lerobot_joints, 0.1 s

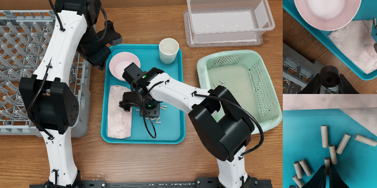R joints 43 117 78 -51 0 -44, 278 -5 16, 0 0 -100, 100 -8 0, 5. L joints -10 128 125 -94 7 35, 392 157 158, -13 -11 -99, -70 -70 16, 21. Camera 9 19 868, 36 1 -93, -2 -100 -1
{"right_j1.pos": 42.5, "right_j2.pos": 117.5, "right_j3.pos": 77.9, "right_j4.pos": -50.5, "right_j5.pos": 0.4, "right_j6.pos": -44.1, "right_grip.pos": 5, "left_j1.pos": -10.3, "left_j2.pos": 127.6, "left_j3.pos": 124.7, "left_j4.pos": -93.6, "left_j5.pos": 6.7, "left_j6.pos": 35.1, "left_grip.pos": 23}

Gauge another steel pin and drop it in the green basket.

{"right_j1.pos": 42.5, "right_j2.pos": 112.3, "right_j3.pos": 78.3, "right_j4.pos": -51.6, "right_j5.pos": 0.4, "right_j6.pos": -43.2, "right_grip.pos": 0, "left_j1.pos": -10.3, "left_j2.pos": 127.6, "left_j3.pos": 124.7, "left_j4.pos": -93.6, "left_j5.pos": 6.7, "left_j6.pos": 35.1, "left_grip.pos": 0}
